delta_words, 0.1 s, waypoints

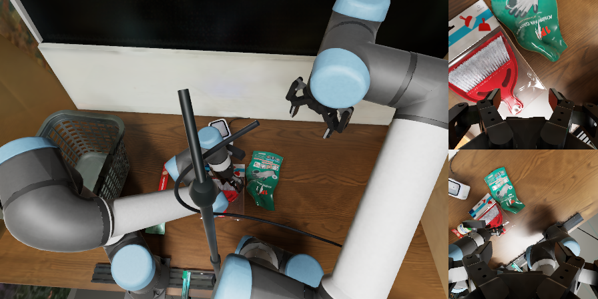R 210 505 412, 0 100 0, 72 0 -69, 85. L 37 934 457, 26 96 -9, 75 -26 -61, 66. Camera 1081, 1 83 55, 100 -1 0

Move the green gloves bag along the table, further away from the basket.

R near 1 L right 67 down 12 away 15 tipnear 3 ccw 27 tipleft 4
